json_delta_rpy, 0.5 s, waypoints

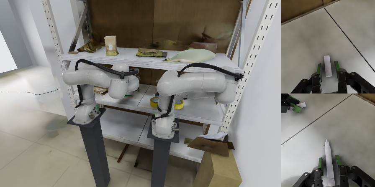R 415 -206 14, 43 52 -74, 77 -64 0, 35. L 480 25 14, 60 -30 -74, -45 -89 0, 36. Camera -785 -302 681, 86 19 -47, 22 -98 0

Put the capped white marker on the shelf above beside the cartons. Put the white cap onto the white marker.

{"right": {"position": {"x": -1.3, "y": 0.5, "z": -5.9}, "rotation": {"roll": -0.1, "pitch": 0.3, "yaw": -0.1}}, "left": {"position": {"x": 0.5, "y": -0.3, "z": -6.9}, "rotation": {"roll": 0.0, "pitch": 0.5, "yaw": -0.2}, "grip": 0.42}}
